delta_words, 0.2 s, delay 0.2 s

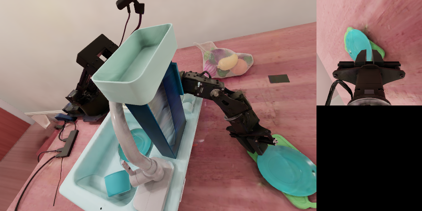R 120 338 133, 41 78 -47, -52 63 58, 14. Camera 378, -22 72 66, 96 29 0

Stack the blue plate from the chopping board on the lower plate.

R down 7 near 4 tipaway 0 close 1
